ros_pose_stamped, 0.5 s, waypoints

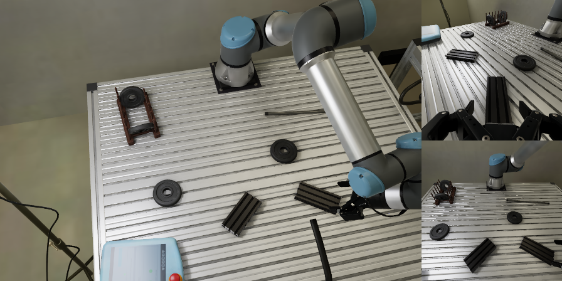R 603 153 66, -43 -55 -72, -78 62 0, 88. Camera 997 -316 1126, -53 12 -84, 22 98 0
pose: {position: {x: 0.6033, y: 0.1527, z: 0.0663}, orientation: {x: 0.403, y: -0.835, z: 0.165, w: 0.337}}
gripper: {position: 0.0876}

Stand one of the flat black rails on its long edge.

pose: {position: {x: 0.6046, y: 0.1671, z: 0.0557}, orientation: {x: 0.417, y: -0.823, z: 0.173, w: 0.345}}
